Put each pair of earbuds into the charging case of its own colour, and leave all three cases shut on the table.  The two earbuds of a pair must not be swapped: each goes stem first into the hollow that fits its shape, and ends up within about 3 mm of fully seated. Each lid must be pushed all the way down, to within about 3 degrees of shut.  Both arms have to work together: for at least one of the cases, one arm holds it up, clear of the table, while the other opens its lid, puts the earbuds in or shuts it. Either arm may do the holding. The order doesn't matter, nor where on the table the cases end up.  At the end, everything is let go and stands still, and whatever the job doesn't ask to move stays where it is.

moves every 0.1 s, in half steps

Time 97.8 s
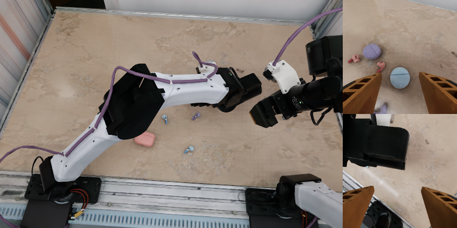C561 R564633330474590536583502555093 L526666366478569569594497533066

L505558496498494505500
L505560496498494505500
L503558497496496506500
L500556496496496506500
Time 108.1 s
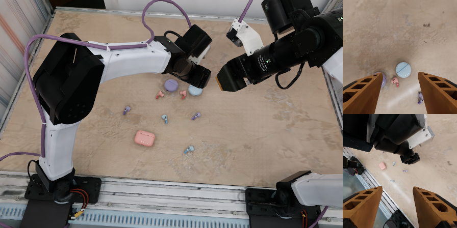C561 R534615338453585525576525560059 L519659375531585543585496447064

L501542482484524519500
L502538484485522517500
L500534485486520514500
L502532488488518513500
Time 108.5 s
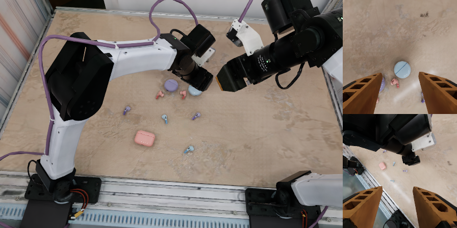C561 R534615338453585525576525560059 L521662374530588537579499438065

L501534487488516513500
L501534487488516513500
L502530488489512511500
L499530487489512511500
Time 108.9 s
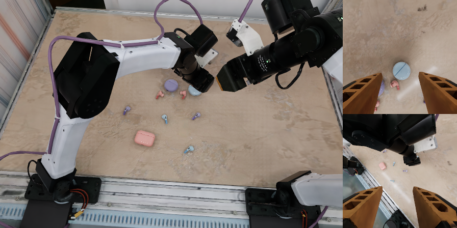C561 R534615338453585525576525560059 L522664375529590533574501433065

L499530487490510508500
L500528489490510508500
L498526490490508508500
L496522491491504506500
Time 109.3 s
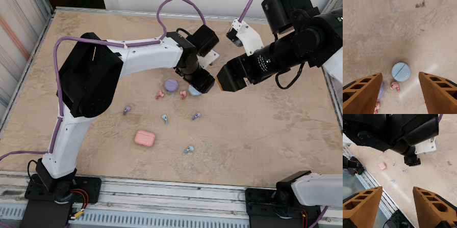C561 R534615338453585525576525560059 L523665375528591531572502430065

L494520490491502506500
L493520488491502506500
L493520488491502506500
L494518490493502505500
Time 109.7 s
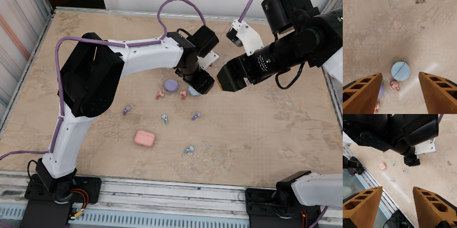C561 R534615338453585525576525560059 L523667374527592529571501430065

L497512493
L499506496
hold
hold
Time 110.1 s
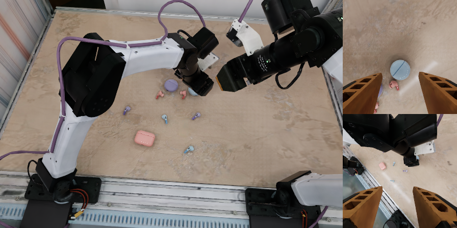C561 R534615338453585525576525560059 L522668373526592528571501429065

hold
L503508501
L505516502498498501500
L507524501
L507526501496498501500
L504524500
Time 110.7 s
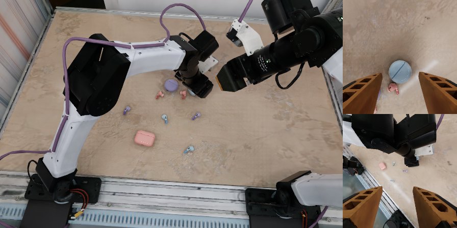C561 R534615338453585525576525560059 L522672373524593526571501429065

L507518501498498501500
L504510500
L505510502
L504512500498498501500
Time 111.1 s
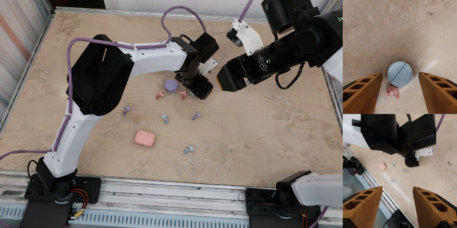C561 R534615338453585525576525560059 L522674373523594525571501429065

L504514500
L504514500
L501510497
L502506499
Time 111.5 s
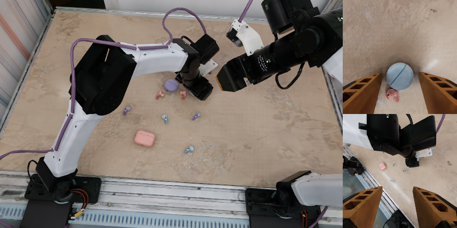C561 R534615338453585525576525560059 L523676373523594524571501429065

L504504499
L504504499
L502504499
L502504499
L502504499
L502504499
L502504499
L502504499
L502504499
L502504499
L501504497
L499504498
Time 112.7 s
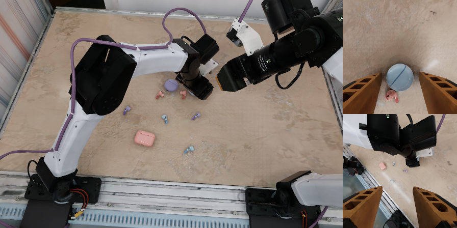C561 R534615338453585525576525560059 L523676374523594525571501430065

L499504496
L497502497
L499502498
hold
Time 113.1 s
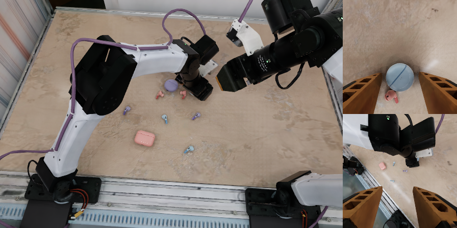C561 R534615338453585525576525560059 L523677373523594524571501430065

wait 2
L500498500500500500495
L500498500500500500495
L500498500500500500491
L500498500500500500491
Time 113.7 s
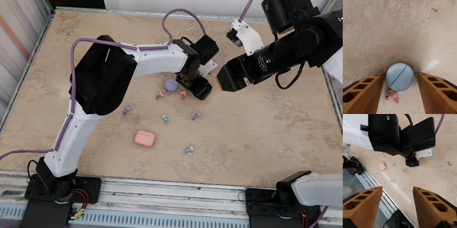C561 R534615338453585525576525560059 L523677373523594524571501430055

L500498500500500500491
L500498500500500500491
L500498500500500500491
L500498500500500500491
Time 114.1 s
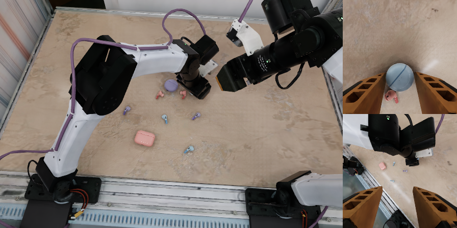C561 R534615338453585525576525560059 L523677373523594524571501430049

L500498500500500500495
L500498500500500500495
L500498500500500500495
L500498500500500500506
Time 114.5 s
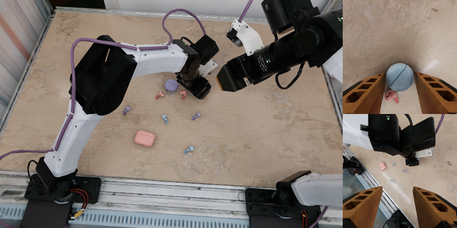C561 R534615338453585525576525560059 L523677373523594524571501430049

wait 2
L497496497499500503500
L493492494497500503500
L493476492
L493462492
L500430496500502500500
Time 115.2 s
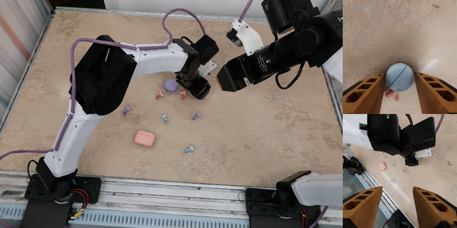C561 R534615338453585525576525560059 L522676373521595523571501430049

L509400501504504494500
L528398500509504490500
L538406493509506490500
L545442484506506493500
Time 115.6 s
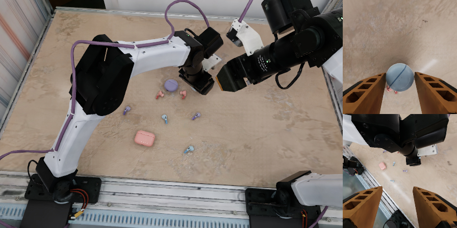C561 R534615338453585525576525560059 L525669373523594524571500429049

L548472481505506496500
L536496481
L520522486499500503500
L510534494
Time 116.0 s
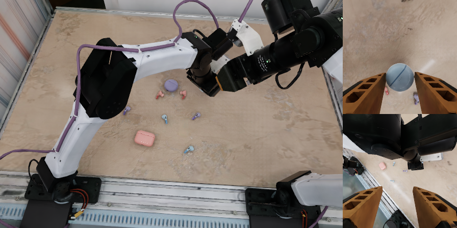C561 R534615338453585525576525560059 L531668370525594524569500428049

L510530498500498504500
L511524500
L512518502
L512510504
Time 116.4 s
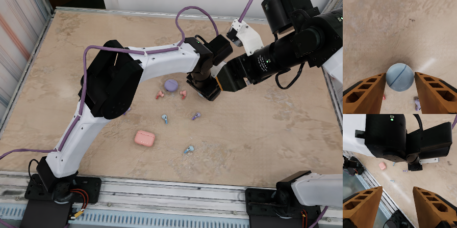C561 R534615338453585525576525560059 L530673369523595522569500428049

L510510504
L508516503
L504518500502500499500
L502520499
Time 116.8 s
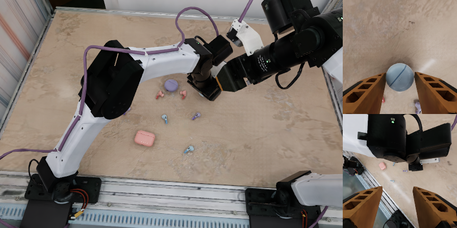C561 R534615338453585525576525560059 L531673370524594523569499428049

L502520499
L502520499
L500518500
L500516500
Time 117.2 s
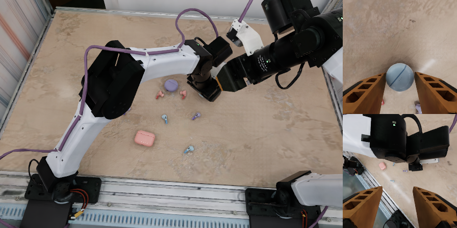C561 R534615338453585525576525560059 L531675370524594522570499428049

L502514499
L502512499
L502512499
L502510499
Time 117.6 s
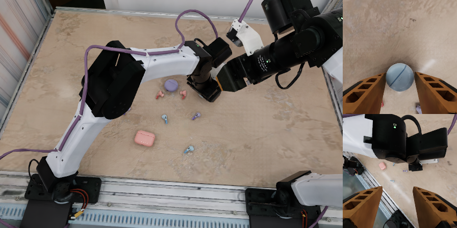C561 R534615338453585525576525560059 L531676370524594523570499428049

L502508499
hold
hold
hold
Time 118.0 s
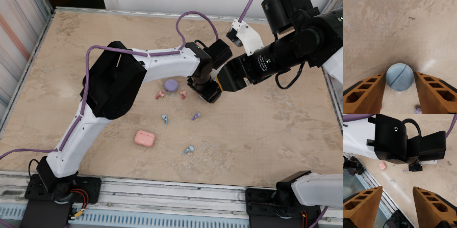C561 R534615338453585525576525560059 L532676369524594523569499428049

hold
hold
L498498501501500502518
L498498501501500502518
L498498501501500502512
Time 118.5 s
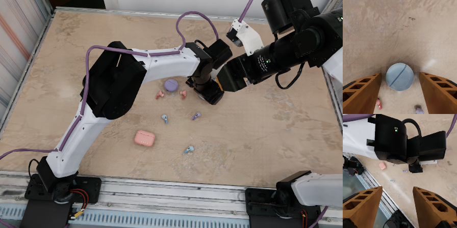C561 R534615338453585525576525560059 L532676369524594523569499428066

hold
hold
hold
hold
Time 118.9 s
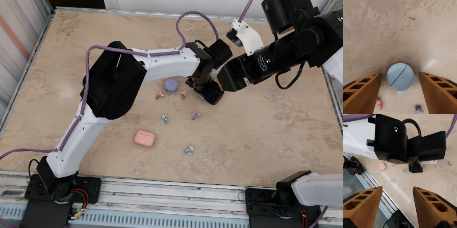C561 R534615338453585525576525560059 L531676370524594523569500428066

hold
L500494500
L500488500
R501500497 L499472503503500497500
L500456504507500495500
R502500495 L499432509512496493500
R503498492 L499410513519492488500
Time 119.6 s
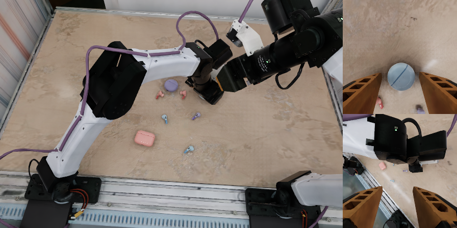C561 R534615338453585525576525560059 L531676370523594524570501428066

R506492487 L498398516525482486500
R510488483498498501500 L499392520528472484500
R514484477499498503500 L504400522531462481500
R517482472 L503414523530456479500
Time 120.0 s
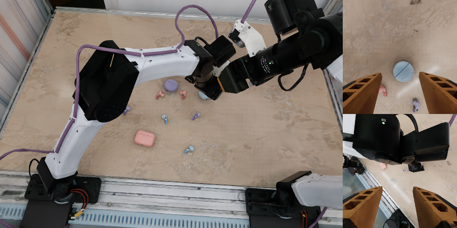C561 R535614336452584526576525561059 L530668371521591536578507437066

R515478468501496502500 L497428519530450479500
R517476467 L496430521532448478500
R516476470500496504500 L496430523533446476500
R517476472 L498430522533446474500
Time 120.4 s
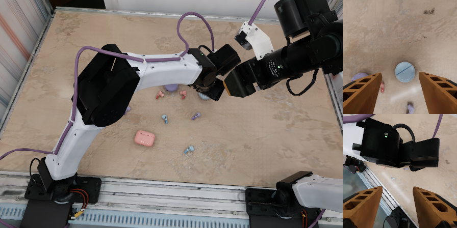C561 R537612332452583526575524562059 L529667370514586549589510456066

R515474473502496506500 L499436520533448474500
R511474474502496506500 L499442518533448474500
R508476477502496506500 L499454513532452477500
R507480480 L498466512529454480500
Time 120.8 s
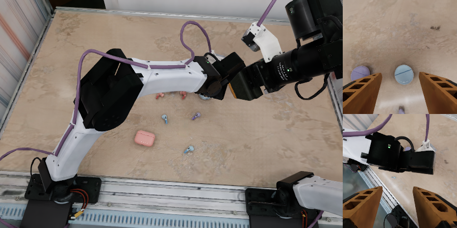C561 R539609330450582528574524563059 L530665370507579561597508478066

R507484484 L497480510525458481500
R506484487 L496492510522462485500
R504482490 L496500512517472489500
R503482490 L498506512514476492500
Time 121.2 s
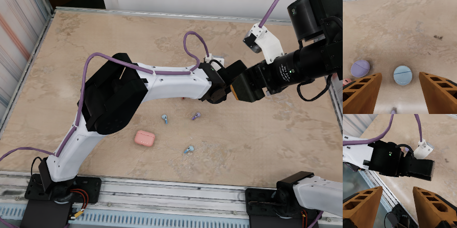C561 R540609329451583527574524562059 L529665369501574567600505493066

R503480490 L500504511514480492500
R503482490501498504500 L503498512514482492500
R501480491 L506494510514484492500
R501482493 L508494510513484490500
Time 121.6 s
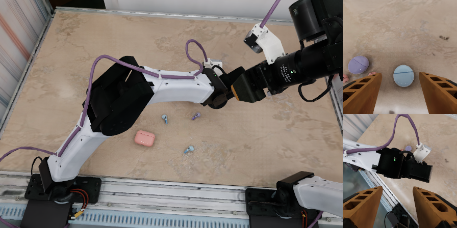C561 R540609328450583527574524563059 L529668369498572569600504500066

R501482493 L508492510512486491500
R501484493 L506490510510490494500
R500484494 L504486511510492494500
R500486496 L503484512509494496500
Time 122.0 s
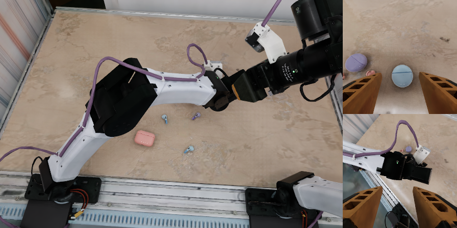C561 R540608328450582527574524563059 L530669369496571570600502503066

R500492496 L504486511507496497500
L504486509507496497500
L504488509507496497500
L502492506
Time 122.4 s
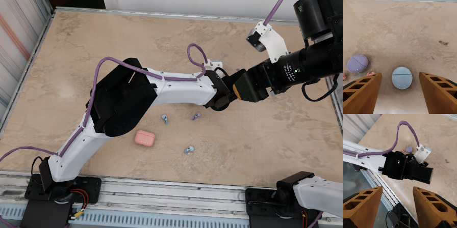C561 R540607327449582527573525563059 L530668370496569572600501505066

L501494504
L503498501
hold
hold
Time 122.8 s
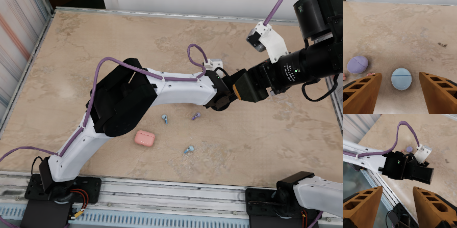C561 R540607327449582527573525563059 L530667370496568573600500506066

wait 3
L503510497497502499500
L506518493
L508526493496500501500
L505534491
L501532493
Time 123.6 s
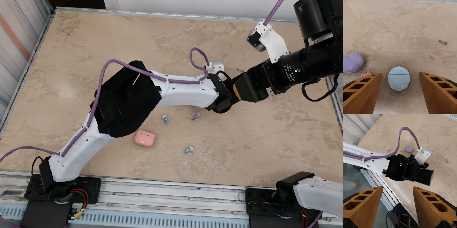C561 R540607327449582527573525563059 L531671370496568573600501505066

L496526495494498502500
L497516499
L497516499
L497518499
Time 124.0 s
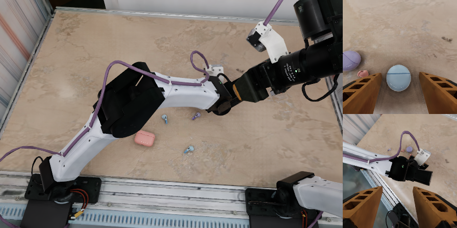C561 R540607327449582527573525563059 L532673369495569572600501506066

L497518497496498501500
L497518497
L497516499
L497510499
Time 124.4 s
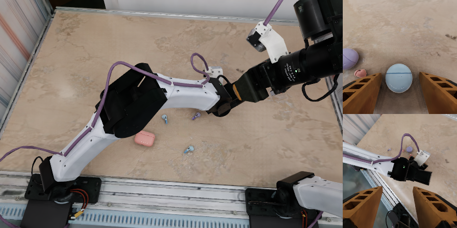C561 R540607327449582527573525563059 L531675369494569572600502507066

L497506499
L497504499
hold
L497504499
L497504499
L497502499
L497502499
L497504499
hold
L497504499
L497502499
L497502499
L499504498
L499502496496500501495
L499502496496500501495
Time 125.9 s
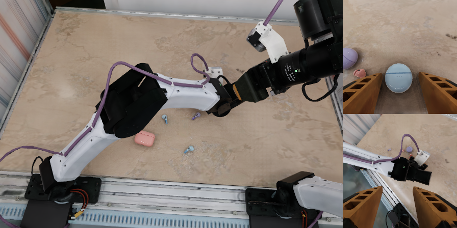C561 R540607327449582527573525563059 L531676369494570572600501507063

L499502498498500501491
L499500498499500503491
L500500500499500503491
L500500500499500503491
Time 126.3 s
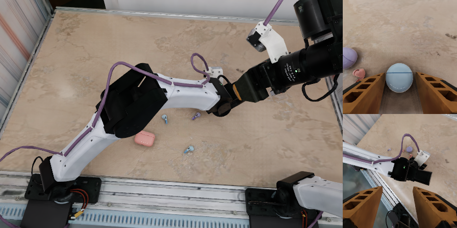C561 R540607327449582527573525563059 L532675369494570571600501507051

L497502499501500502491
L497502499501500502491
L497502499500500500495
L496502500500500500495
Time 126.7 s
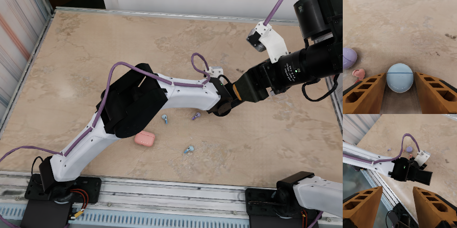C561 R540607327449582527573525563059 L532675369494570571600501507049

L496502500500500500495
L497502499500500500506
L497502499
L497502497
L495502498
L495502498
L495502498
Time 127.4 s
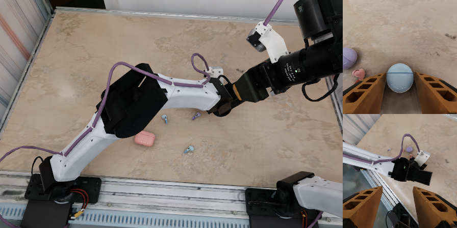C561 R540607327449582527573525563059 L532675369494570572600501507049

L495502498
L497502497
hold
hold
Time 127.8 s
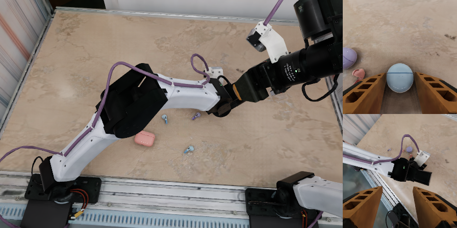C561 R540607327449582527573525563059 L532675369494569572600501507049

hold
hold
L499502498497502503514
L499502498497502503507
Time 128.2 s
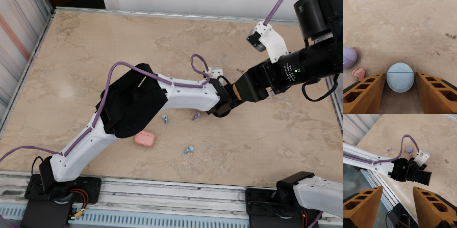C561 R540607327449582527573525563059 L531676369494570571600502507057

hold
L506492504
L507490506
L507490506
L507490506
L507492506
L506492509
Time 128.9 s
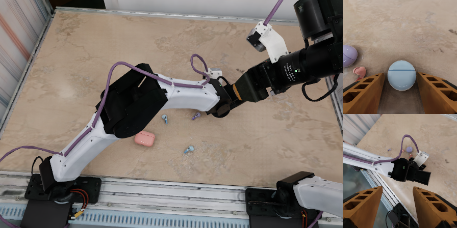C561 R540607327449582527573525563059 L531677368494571570600503506057

L504494509
L504496509504498499500
L502498510
L502498510
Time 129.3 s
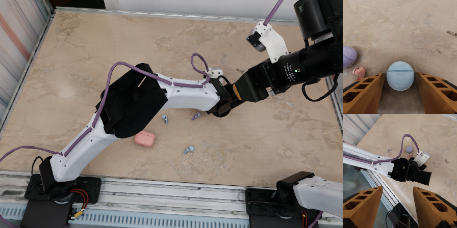C561 R540607327449582527573525563059 L532676368494571570600502506057

L499500509
L499500509
L499500509
L499502507
L499504507
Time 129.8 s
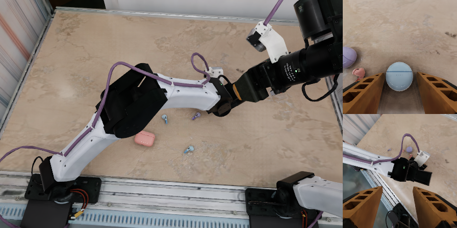C561 R540607327449582527573525563059 L532676369494571570600502506057

L496504506
L496502506
L497500503
hold
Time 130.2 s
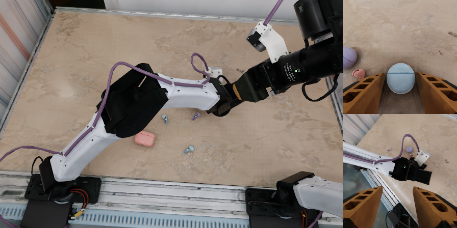C561 R540607327449582527573525563059 L531676369493570571600502507057

hold
hold
L502500499500500500495
L502500499500500500495
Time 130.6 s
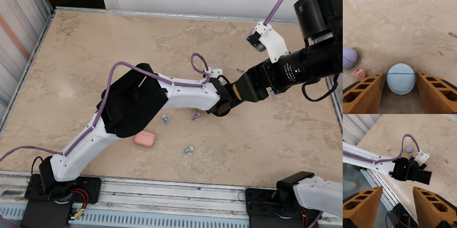C561 R540607327449582527573525563059 L531676369493570571600503507053

L501500497500500500491
L501500497500500500491
L499500498500500500491
L501500497500500500495
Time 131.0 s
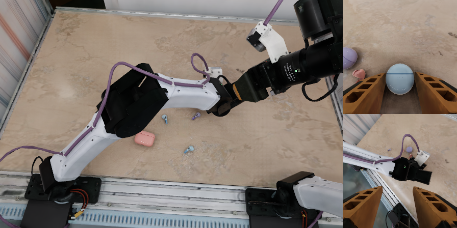C561 R540607327449582527573525563059 L531676369493570571600503507049

L501500497500500500495
L499500498500500500495
L500500500500500500506
hold
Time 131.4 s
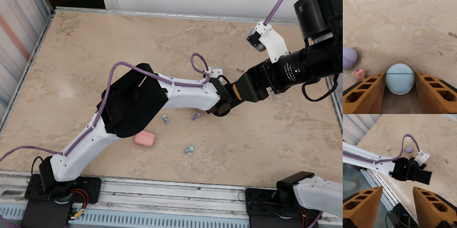C561 R540607327449582527573525563059 L531676369493570571600503507049

hold
L499496498
R501500502 L497490497498500501500
R497498503503500501500 L508470503501502493500
R494496507 L521450509505504485500
R481488512502498506500 L521420515511510478500
R468482517503496507500 L519392520515518473500
R466482518501496508500 L518384523516520470500
